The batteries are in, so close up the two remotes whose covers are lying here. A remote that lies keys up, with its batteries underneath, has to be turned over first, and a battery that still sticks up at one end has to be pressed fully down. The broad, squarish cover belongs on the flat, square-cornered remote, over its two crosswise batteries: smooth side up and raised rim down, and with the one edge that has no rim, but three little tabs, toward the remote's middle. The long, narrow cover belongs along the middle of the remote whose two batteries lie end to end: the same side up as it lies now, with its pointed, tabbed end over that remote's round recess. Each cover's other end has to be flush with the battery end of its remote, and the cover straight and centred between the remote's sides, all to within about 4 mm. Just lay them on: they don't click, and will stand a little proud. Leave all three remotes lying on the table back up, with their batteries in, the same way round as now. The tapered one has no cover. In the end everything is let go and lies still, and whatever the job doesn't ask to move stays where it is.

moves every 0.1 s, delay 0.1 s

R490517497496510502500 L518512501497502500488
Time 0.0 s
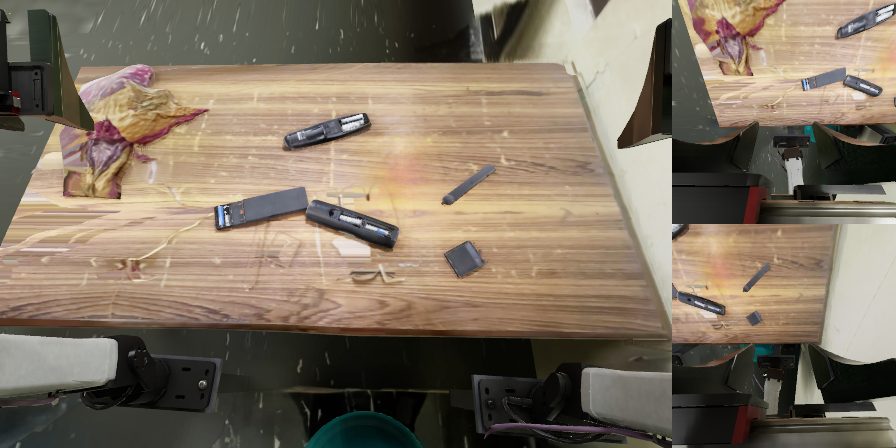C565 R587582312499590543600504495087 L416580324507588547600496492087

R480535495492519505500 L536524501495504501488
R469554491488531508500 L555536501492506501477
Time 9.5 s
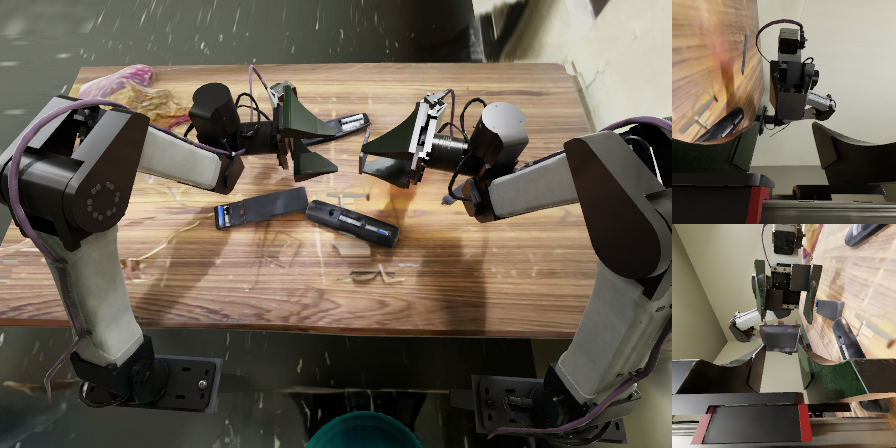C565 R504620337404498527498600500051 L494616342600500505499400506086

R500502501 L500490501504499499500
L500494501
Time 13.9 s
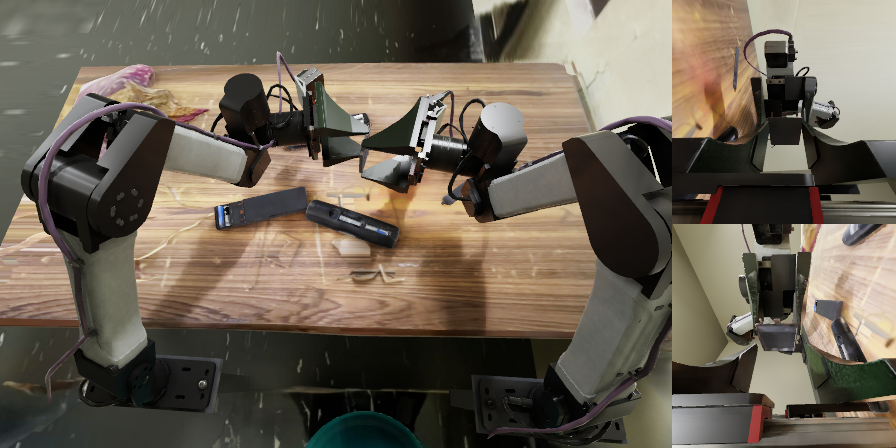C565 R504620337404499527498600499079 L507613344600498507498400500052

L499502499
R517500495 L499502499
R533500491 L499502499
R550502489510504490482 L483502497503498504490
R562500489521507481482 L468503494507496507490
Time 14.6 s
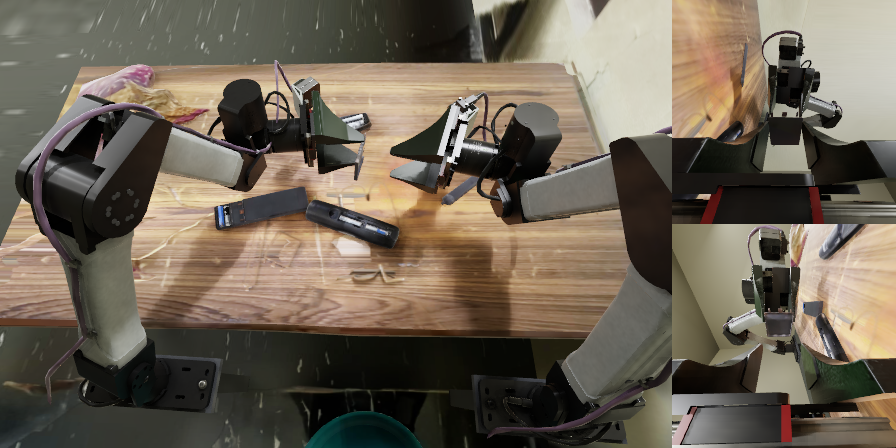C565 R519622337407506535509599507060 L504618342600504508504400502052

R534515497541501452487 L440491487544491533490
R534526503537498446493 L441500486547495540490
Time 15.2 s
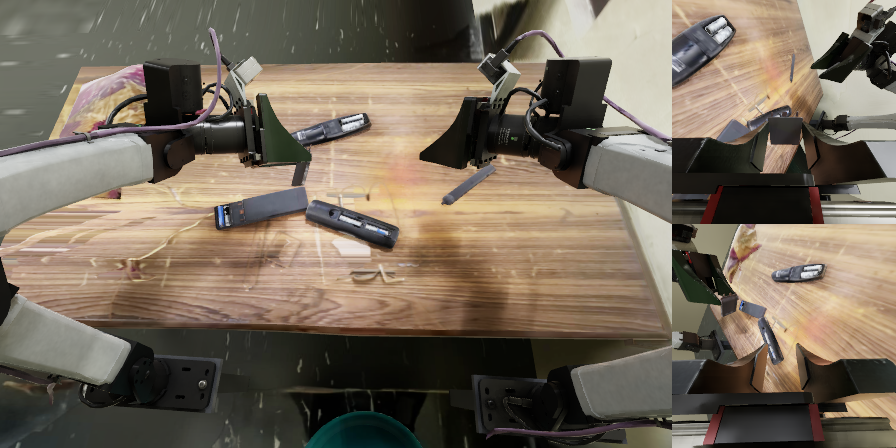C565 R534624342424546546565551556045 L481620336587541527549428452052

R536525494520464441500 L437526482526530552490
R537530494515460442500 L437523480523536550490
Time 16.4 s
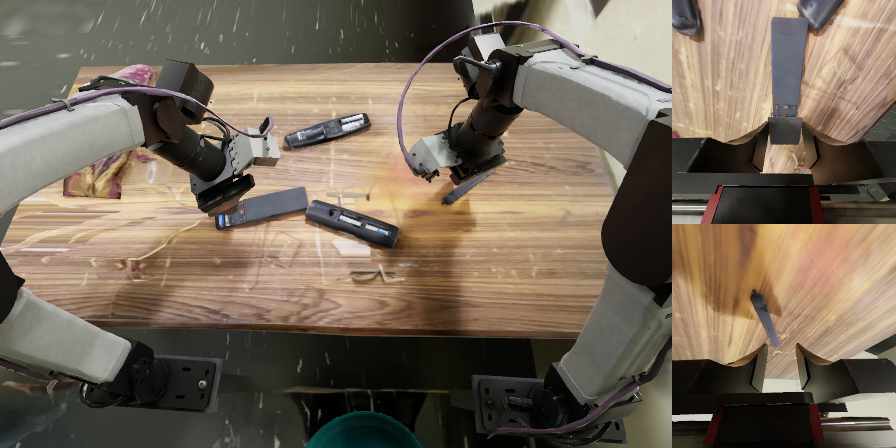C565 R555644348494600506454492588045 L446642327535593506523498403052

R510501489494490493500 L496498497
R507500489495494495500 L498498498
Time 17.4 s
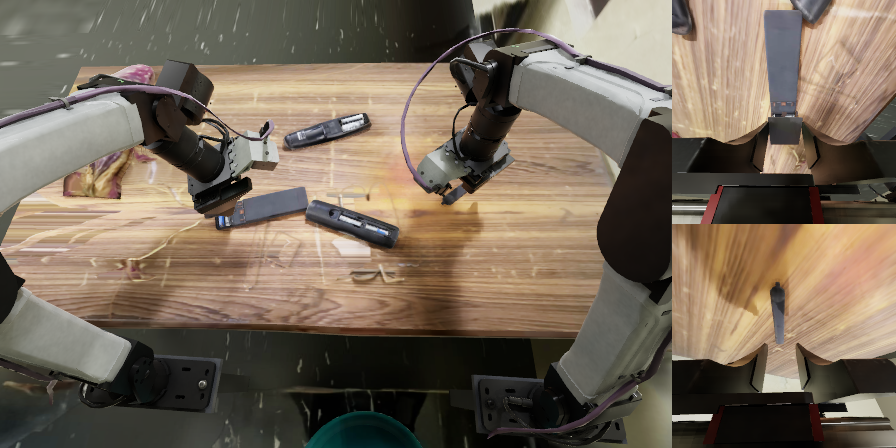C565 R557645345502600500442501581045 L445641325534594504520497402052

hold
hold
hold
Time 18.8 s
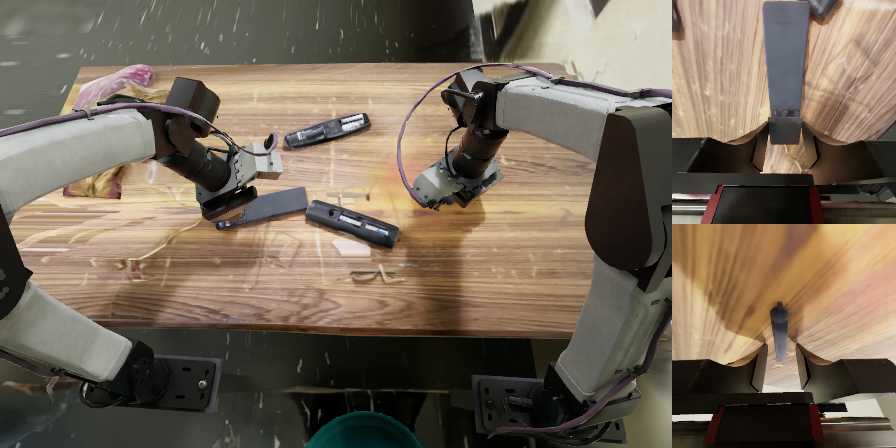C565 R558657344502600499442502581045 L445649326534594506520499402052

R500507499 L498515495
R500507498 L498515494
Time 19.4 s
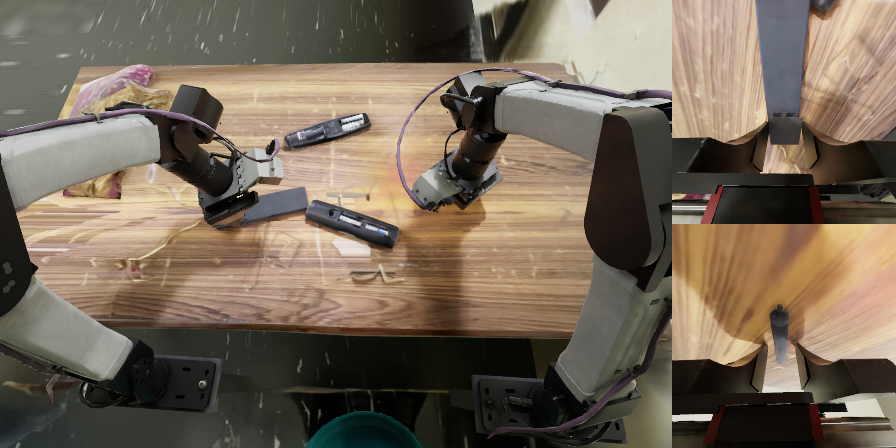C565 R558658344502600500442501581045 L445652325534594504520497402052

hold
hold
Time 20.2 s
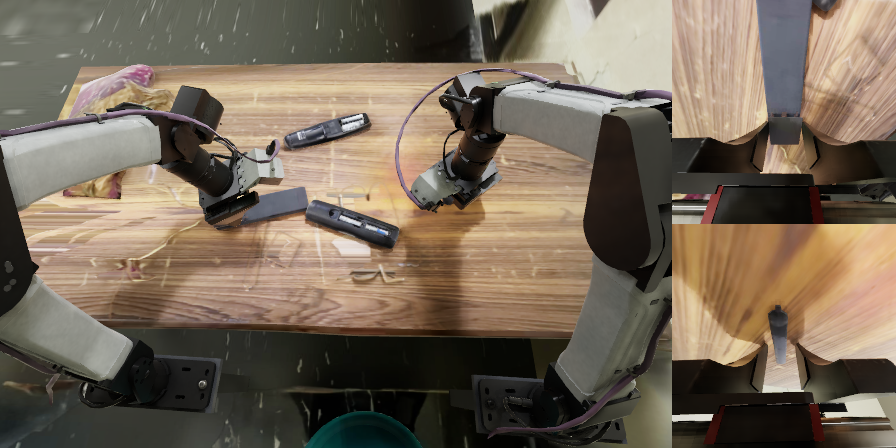C565 R558658344503600501442501582037 L445653326534594505520498402054

R501501497499500500478 L500500501500500500520
R500498497498500501487
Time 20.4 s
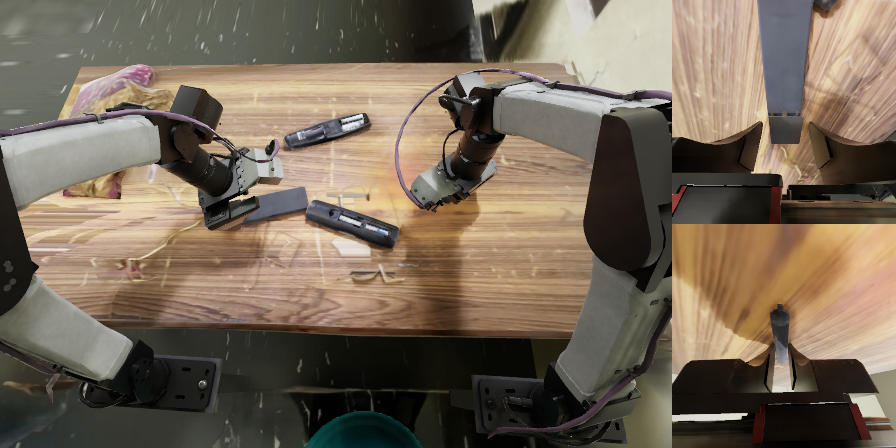C565 R558658345503600502442500582020 L444653326534594505520498402074

R500498497498500501487
R500498497498500501487
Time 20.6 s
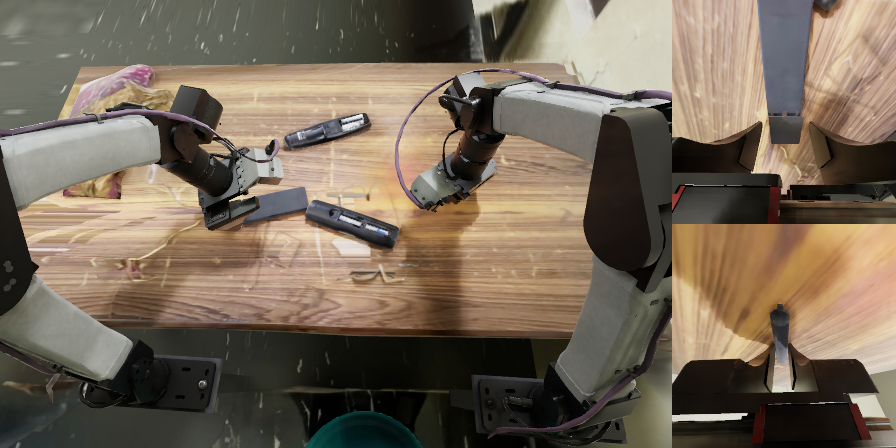C565 R558658345503600502442500582020 L444653326534594505520497402075

R500498497
R498480496 L501486501
R496463495 L501472501
R482443490498507501490 L489456499
R468426490501513501490 L478442496
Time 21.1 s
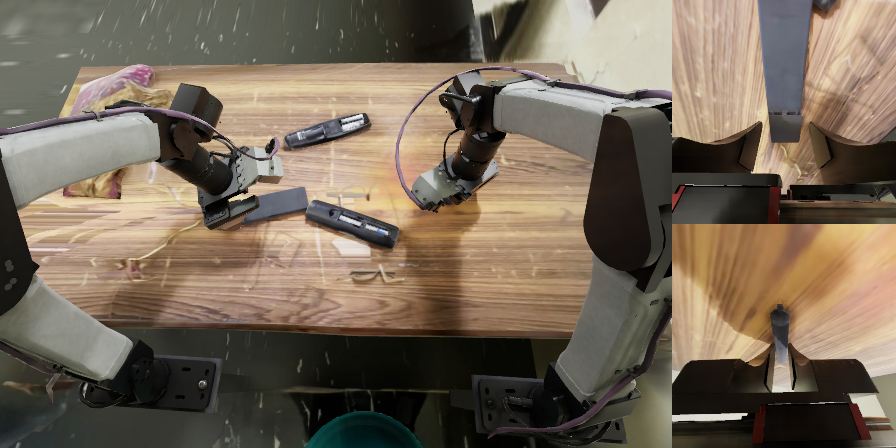C565 R558656343504600498443504582020 L444651326533594504521497402075

R445435481503526501490 L459442488
R433450470502536501490 L449447482
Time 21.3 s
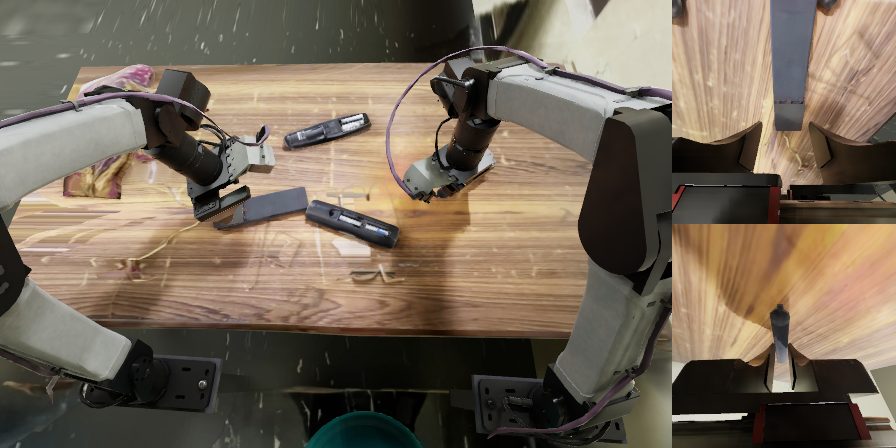C565 R552649343504600498447503585020 L440644327533594505523498403075

R429469462501546501490 L452459478500504499500
R429479462500552501490 L460466477499506499500
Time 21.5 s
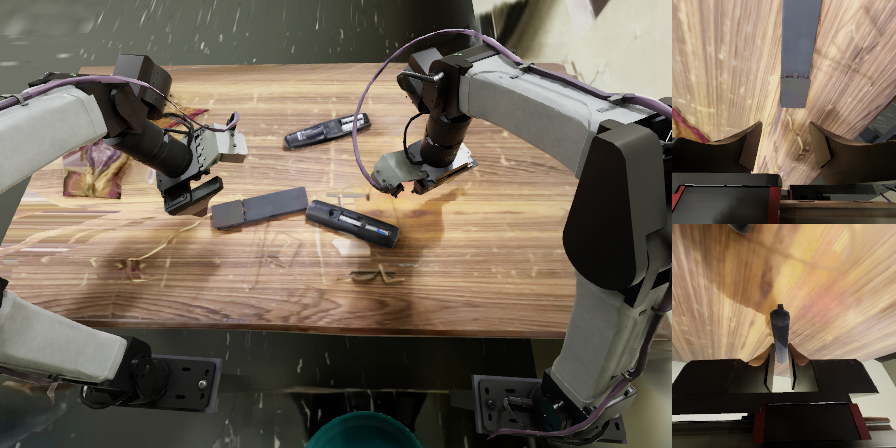C565 R540643340504600499459502591020 L430638327532594508526499403075

R430488465500555501490 L482474483500507498500
R430495466499557500490 L497478488501507497500
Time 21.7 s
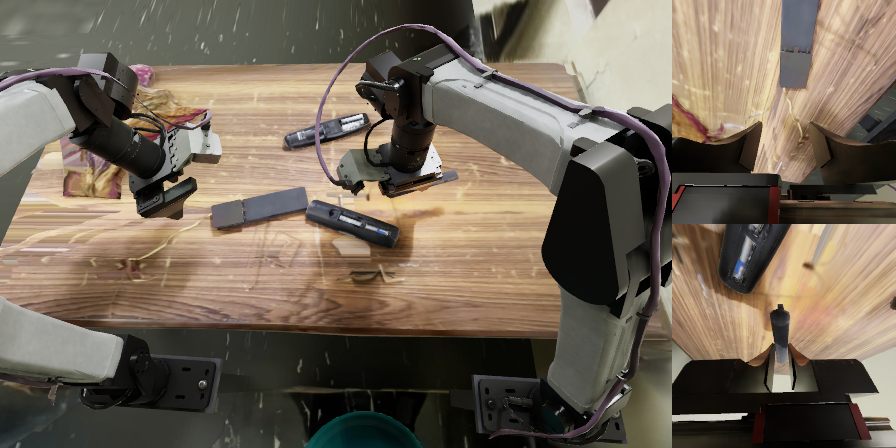C565 R527640335503600500480500598020 L422635324531595506526498403075

R437497467498553500490 L506482493502506497500
R442494470499549500490 L507483495502504497500
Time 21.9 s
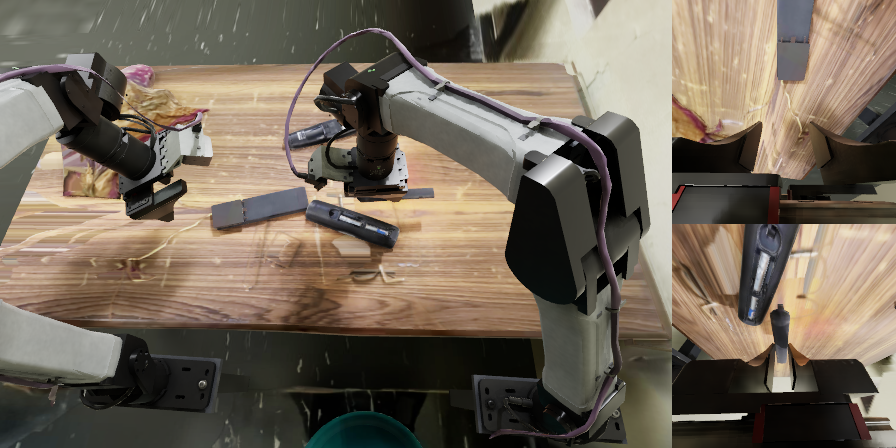C565 R515642330503600499504501600020 L421634323531595504524497403075

R466491479499536500490 L507483497503504497500
R485489488499524500490 L507483497503503497500
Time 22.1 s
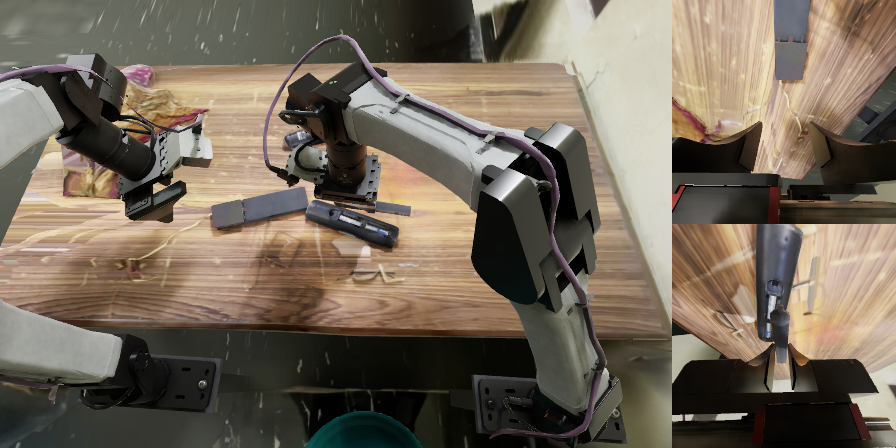C565 R506642326503600499524501597020 L421634322531595504523496403075

R498489493499514500490 L506485498503502497500
R501490498500508500490 L505491498
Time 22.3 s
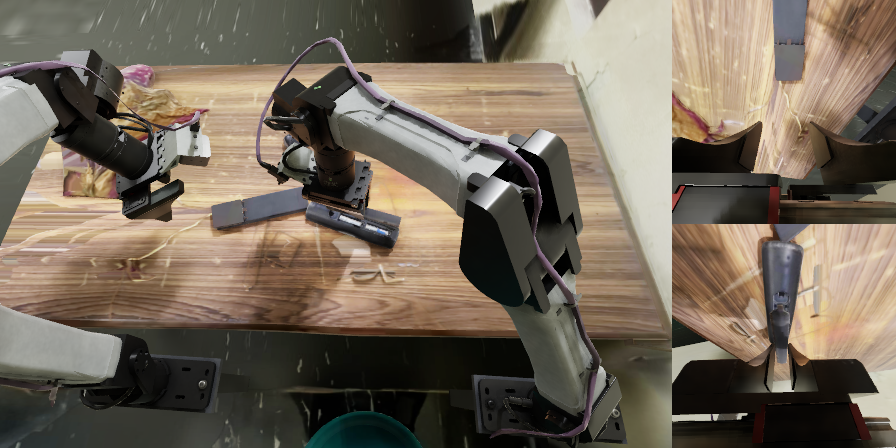C565 R504642324503600498534501594020 L421632322532595505522498402075

R500491501500505501490 L503497499
R499491502500503501490
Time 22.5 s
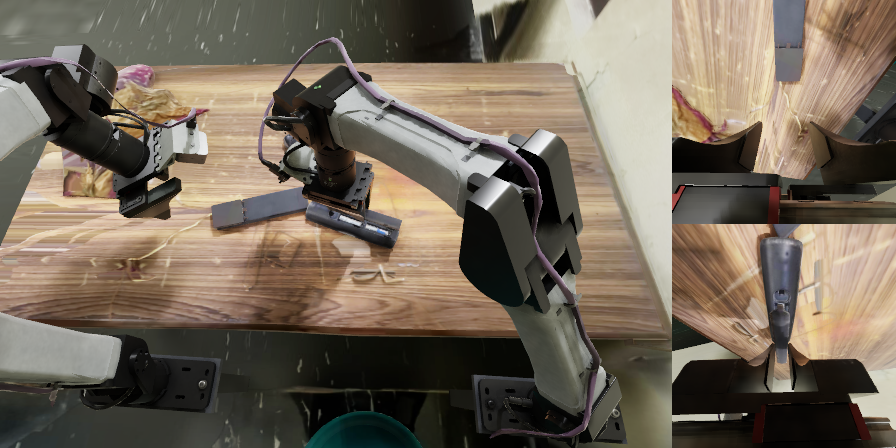C565 R504642323504600497538501593020 L422630322534594506521499402075

R499492502
R500495501
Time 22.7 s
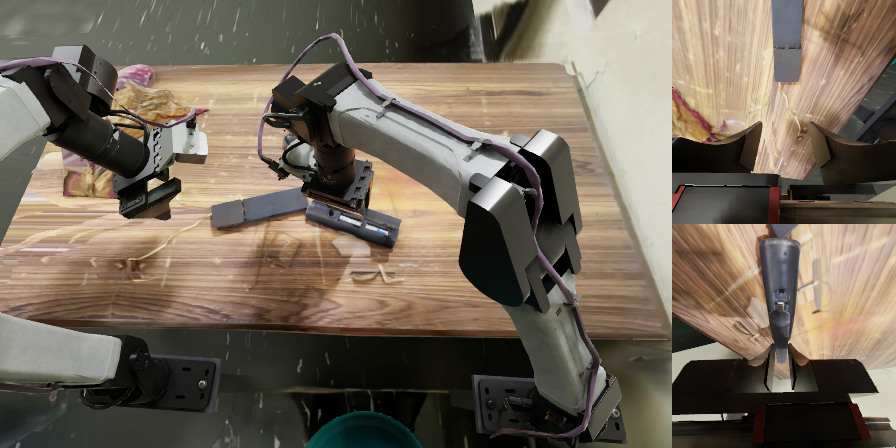C565 R504640323503600498539501592020 L422630322534594506521498402075

hold
hold
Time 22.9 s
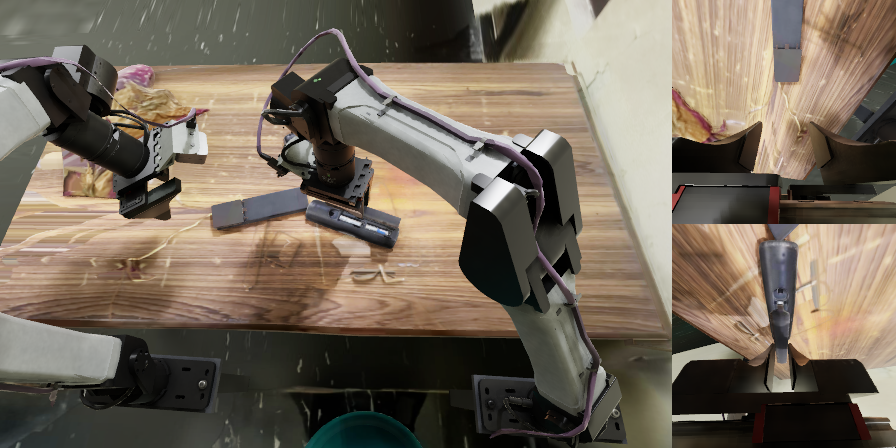C565 R504640323503600498540501592020 L422630322534594506521498402075

hold
hold
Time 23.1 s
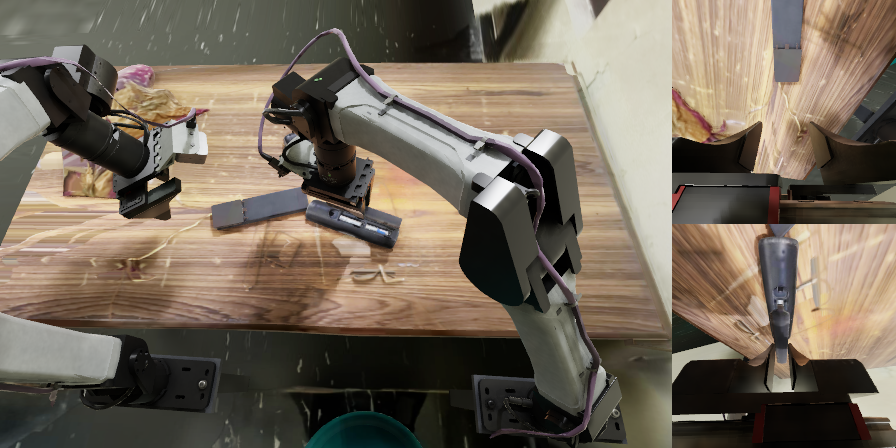C565 R504640323503600497540501592020 L422630322534594506521498402075

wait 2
R499514501
R499527500
R499535500
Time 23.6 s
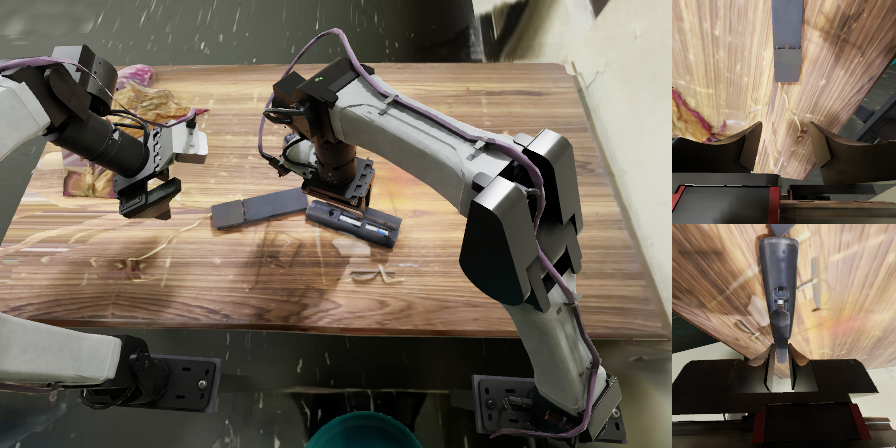C565 R504640323503600497540502592020 L422630322534594506521498402075

R498537501
R495527505502499502490
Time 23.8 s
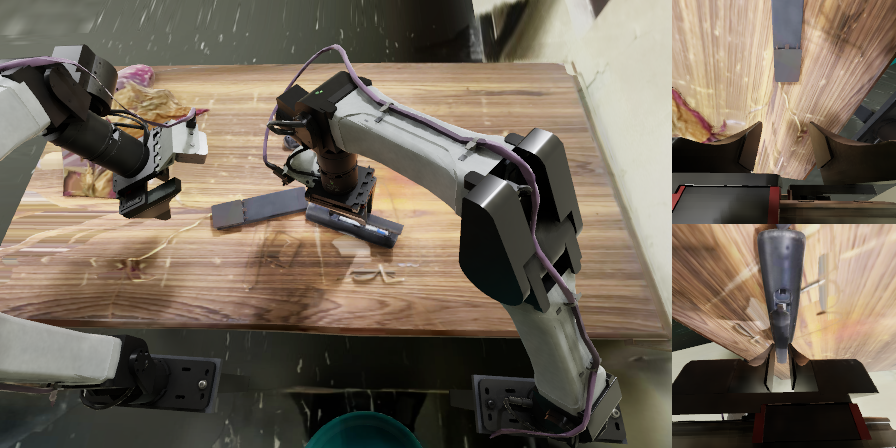C565 R505645322505600495540503592020 L422630322534594506521498402075

R494521505503499503490
R495514504503499502490
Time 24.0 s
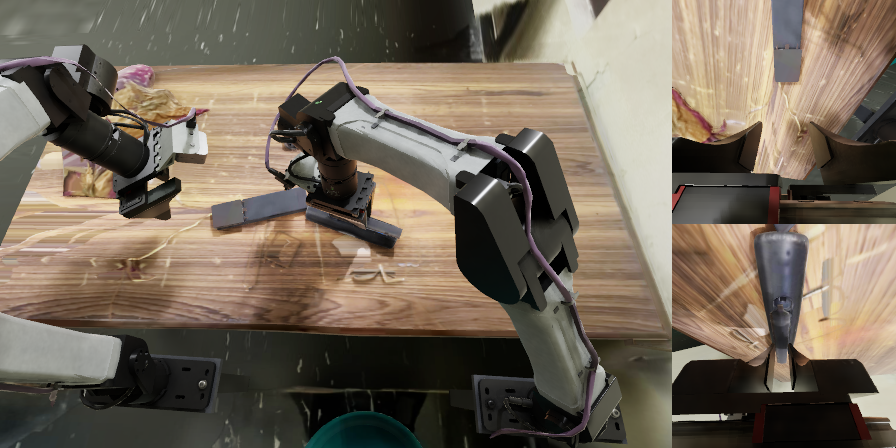C565 R505649322504600495540503592020 L422630322534594506521498402075

R497510503
R497507503
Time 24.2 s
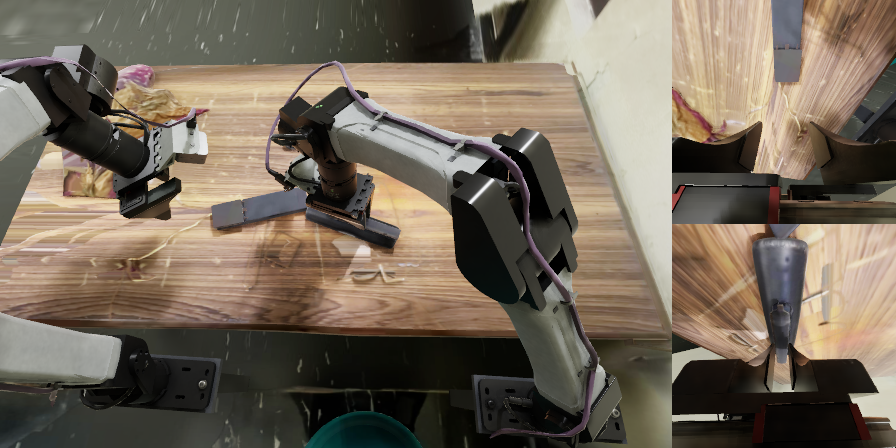C565 R505650323504600496540502592020 L422630322534594506521498402075

R498506502
R498506501
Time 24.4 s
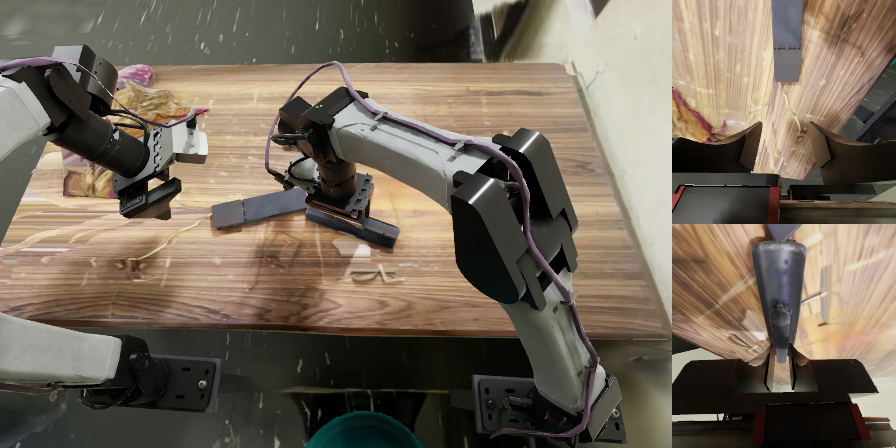C565 R504650323503600496540502592020 L422630322534594506521498402075

R498506501
R499505501
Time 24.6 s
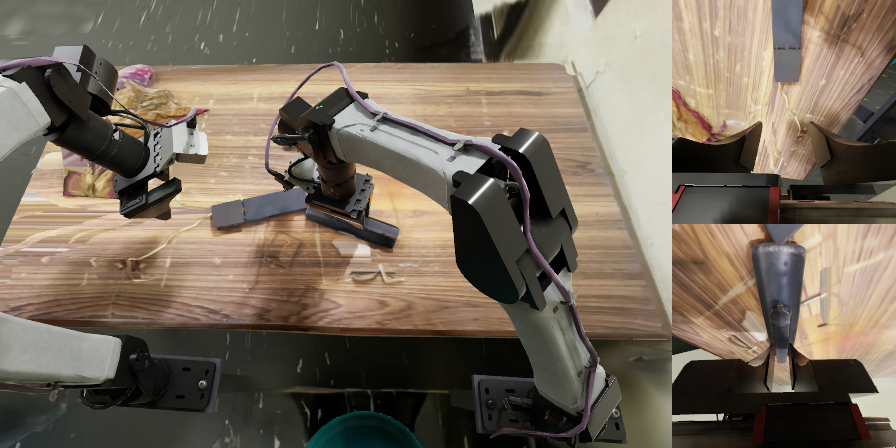C565 R504651323503600496540502592020 L422630322534594506521498402075

R499503501
hold
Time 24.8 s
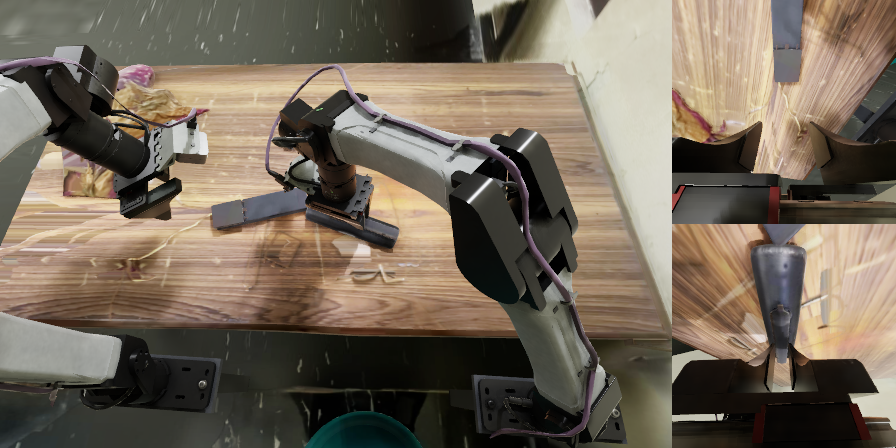C565 R504652323503600497540502592020 L422630322534594505521498402075

hold
hold
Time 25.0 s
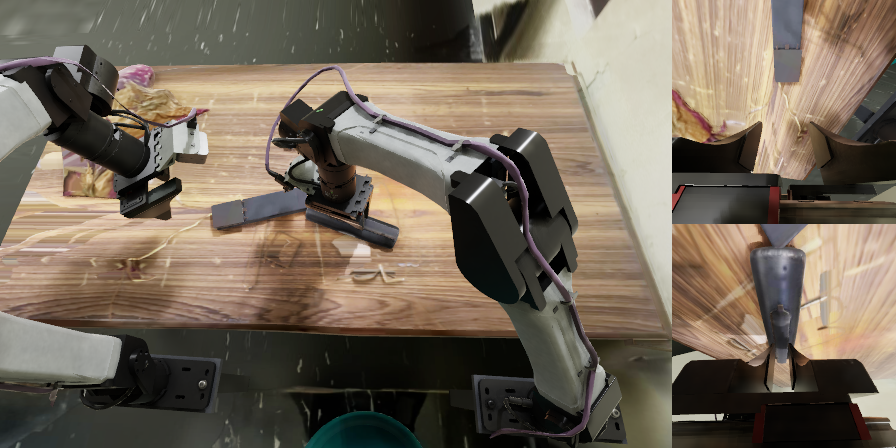C565 R504652323502600497540502592020 L422630322534594506521498402075

hold
hold
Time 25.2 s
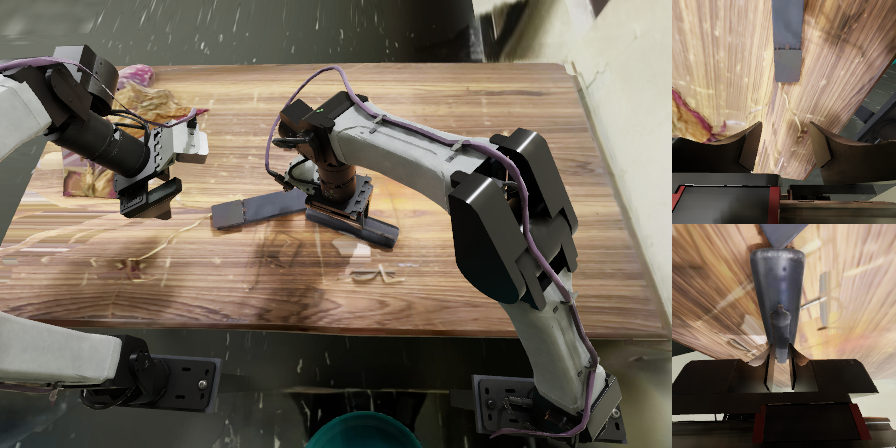C565 R504652323502600497540502592020 L422630322534594506521498402075

R501499500500500500523
R501499500500500500523
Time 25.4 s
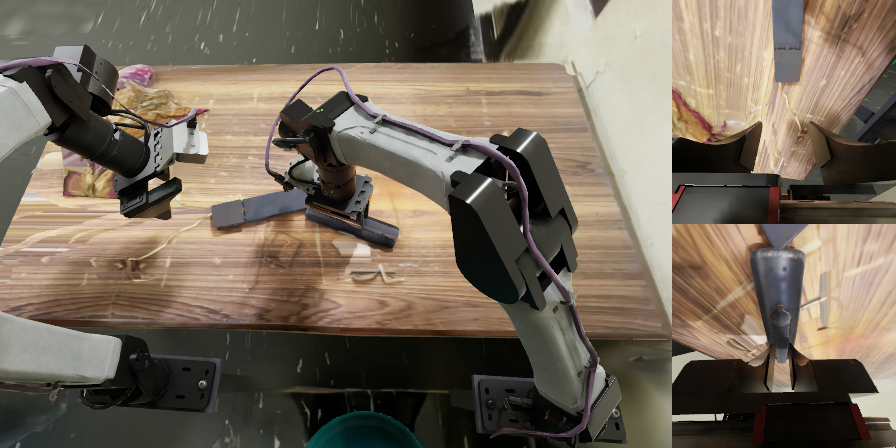C565 R504652323502600497540502592022 L422630322534594506521498402075

R501499500500499500519
hold
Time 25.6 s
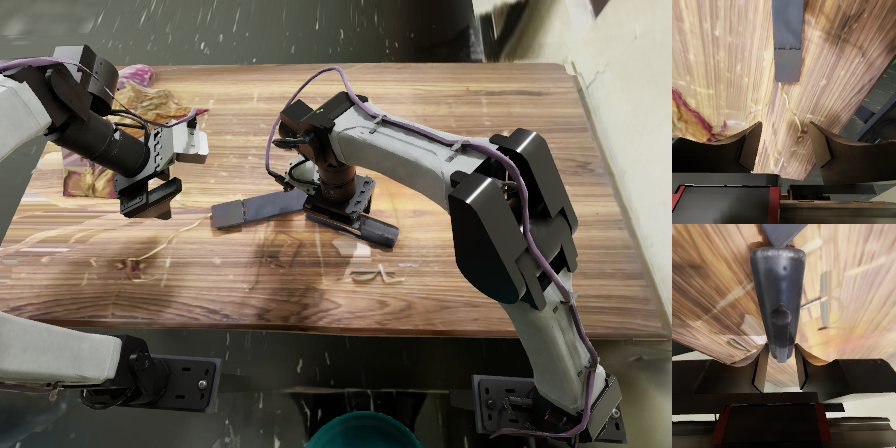C565 R504652323503600497540502592042 L422630322534594506521498402075

hold
hold
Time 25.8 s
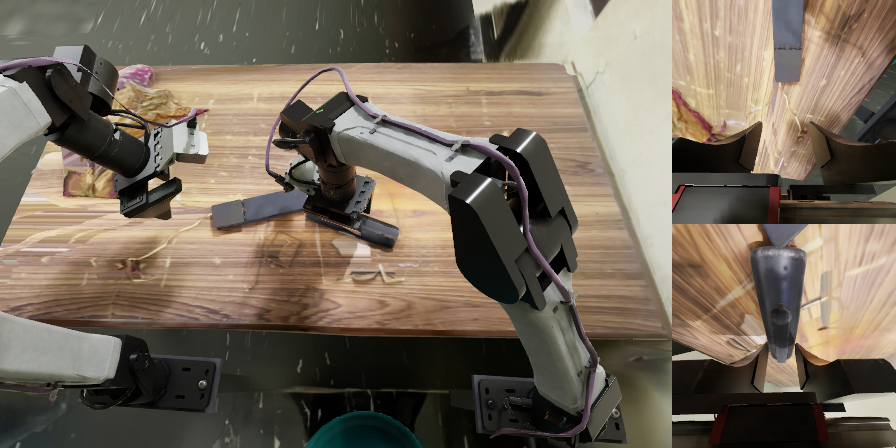C565 R504652323503600497539502592042 L422630322534594506521498402075

hold
R500481500501500501500
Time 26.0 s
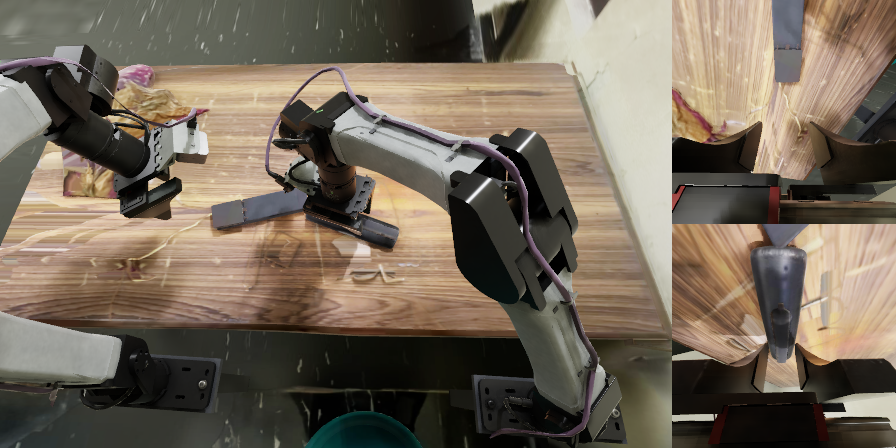C565 R504652323503600497539502592042 L422630322534594506521498402075

R499463501502500502500
R506441493
R513422486503500502500
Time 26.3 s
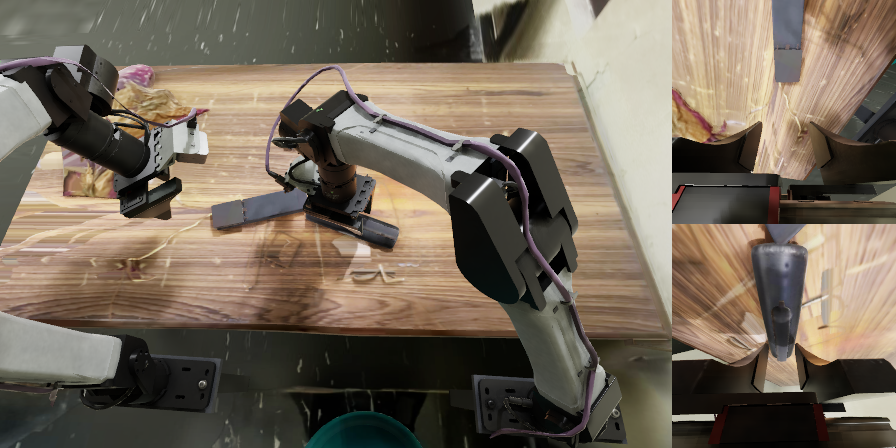C565 R504650323503600497539502592042 L422630322534594506521498402075

R523422474501501501500
R529429467500501500500
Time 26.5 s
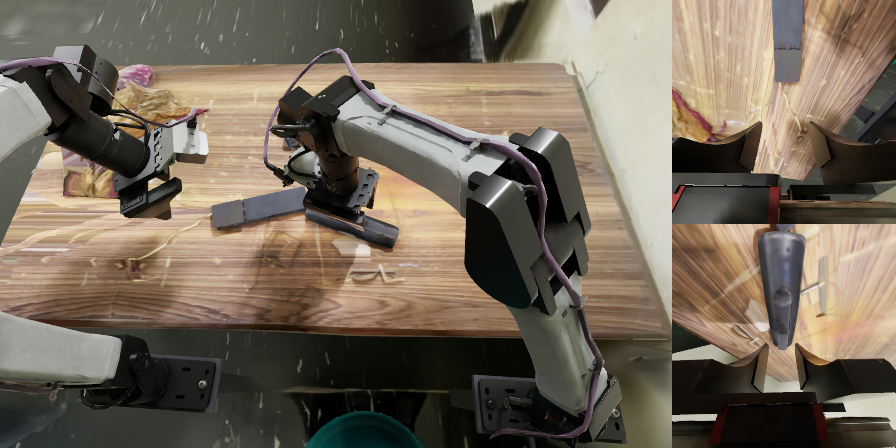C565 R506642321502600497539502592042 L422630322534594506521498402075

R524452473
R518475480497501498500
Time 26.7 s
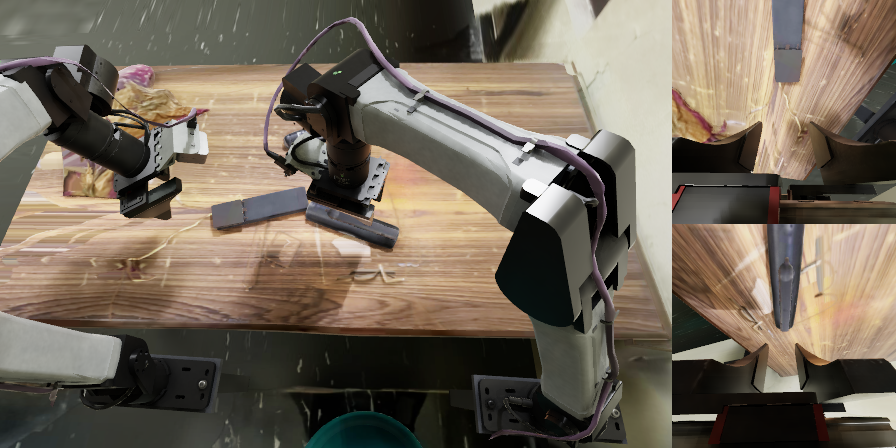C565 R509631318500600499539500592042 L422630322534594506521498402075

R511490488497501497500
R507494491498501498500
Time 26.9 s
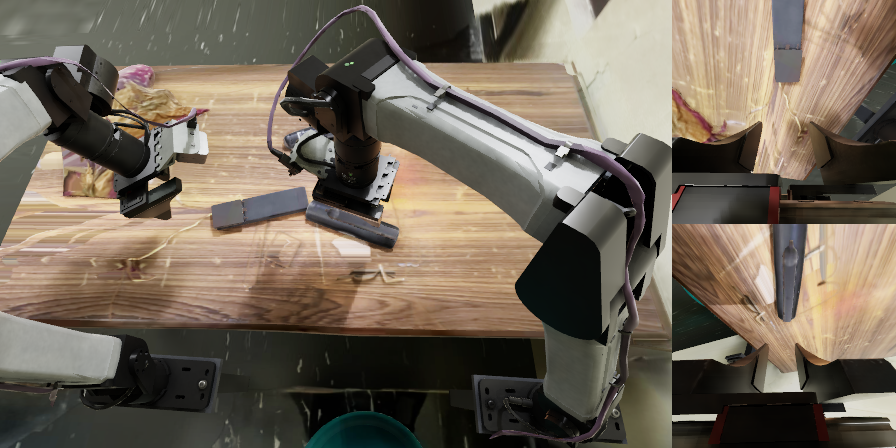C565 R510628316501600499539501592042 L422630322534594506521498402075

R506494492
R505494493
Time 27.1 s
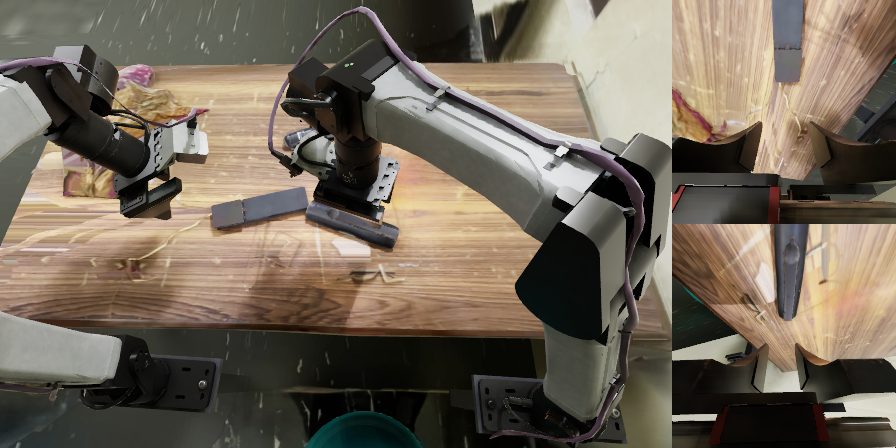C565 R511628316502600498539501592042 L422630322534594506521498402075

R504493495
R503493496
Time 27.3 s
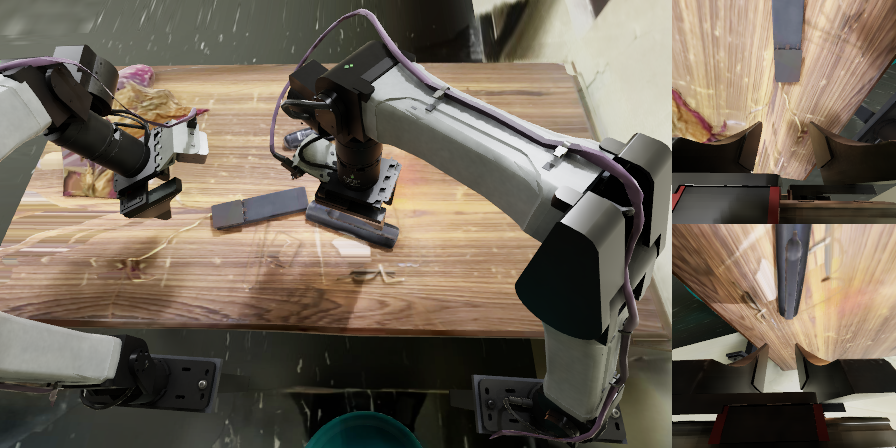C565 R512629315503600497539502592042 L422630322534594506521498402075

R502493497
R501494498
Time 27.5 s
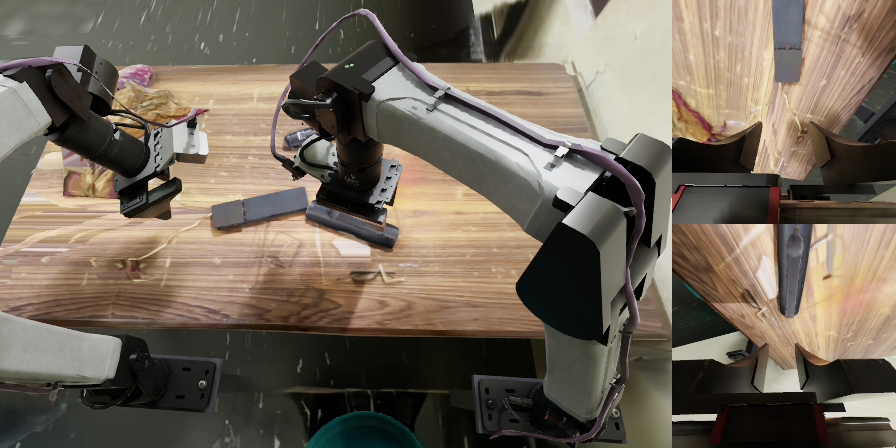C565 R512628314503600496539502592042 L422630322534594506521498402075

R500496500
hold
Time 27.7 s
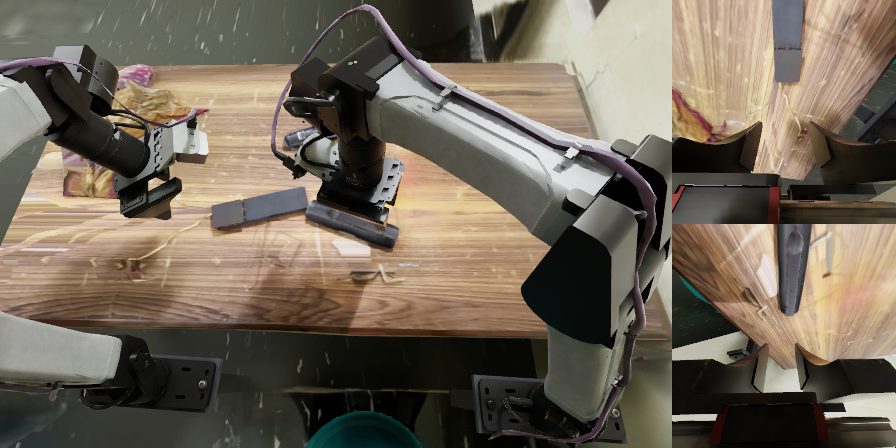C565 R512627314502600497540502592042 L422630322534594506521498402075

hold
hold
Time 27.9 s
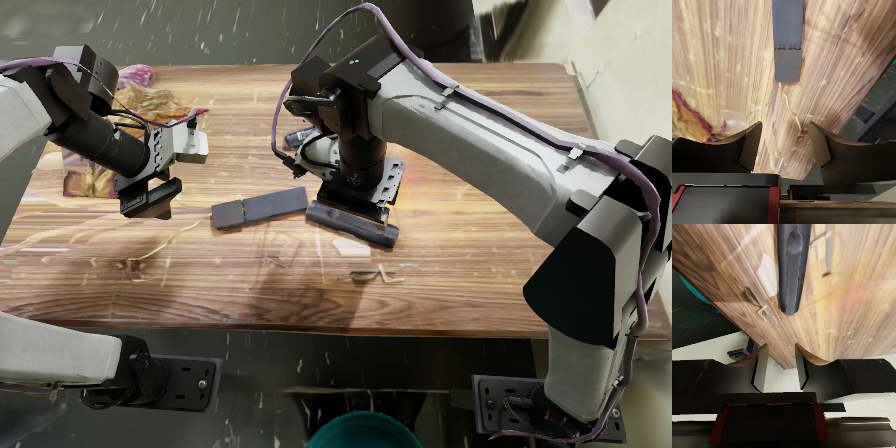C565 R512627314502600497540502592042 L422630322534594506521498402075

hold
hold
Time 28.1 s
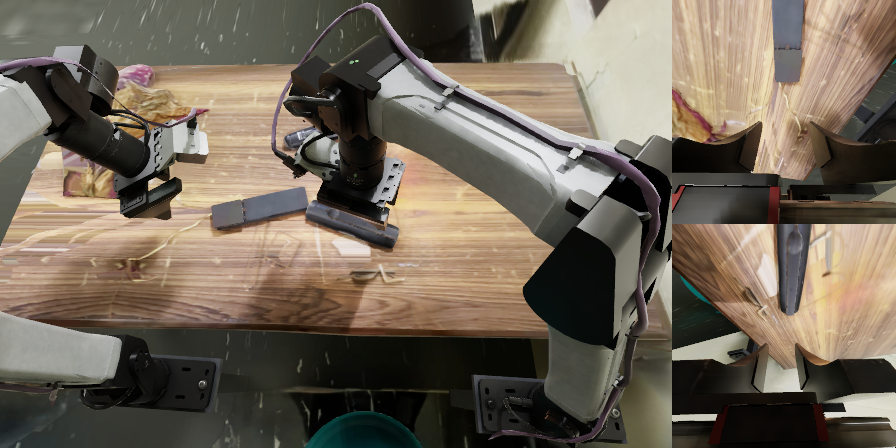C565 R512627314502600497540502592042 L422630322534594506521498402075

hold
hold
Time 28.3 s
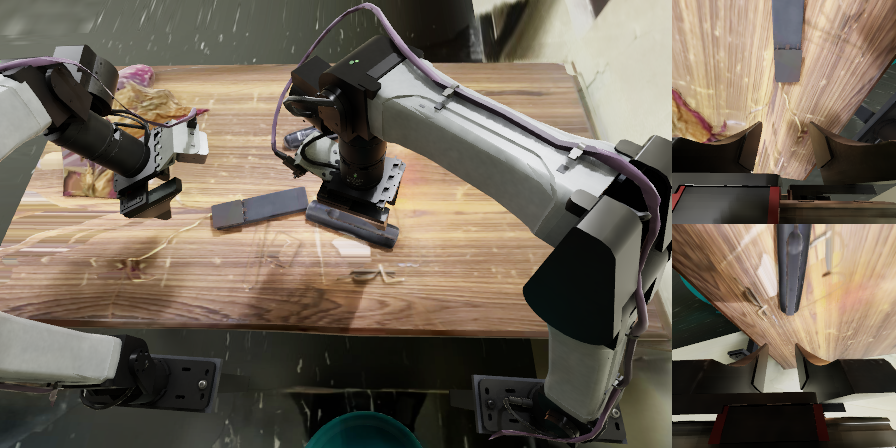C565 R512627314502600497540502592042 L422630322534594506521498402075

hold
hold
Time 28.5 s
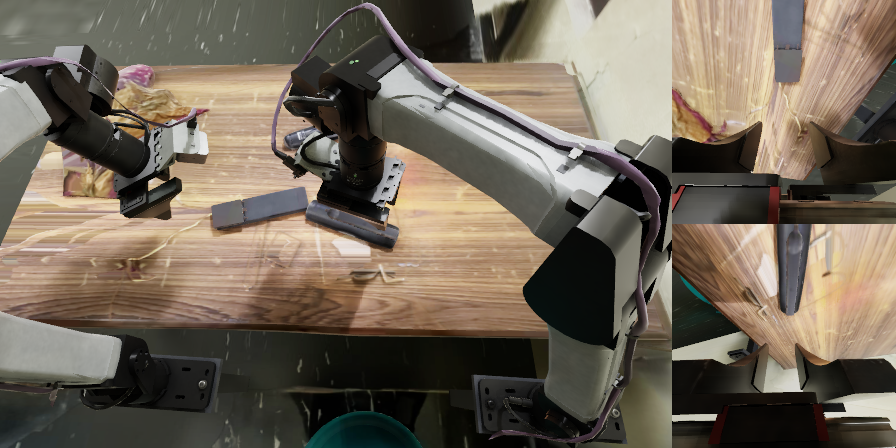C565 R512627314502600497540502592042 L422630322534594506521498402075

hold
hold
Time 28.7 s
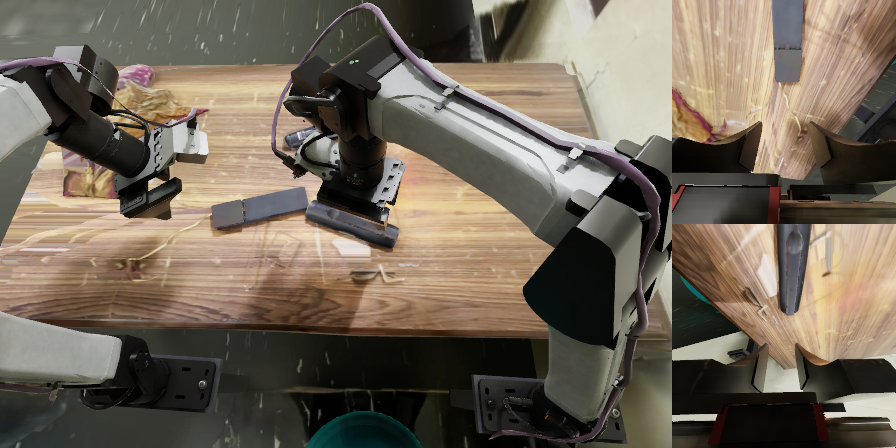C565 R512627314502600497540502592042 L422630322534594506521498402075

hold
hold
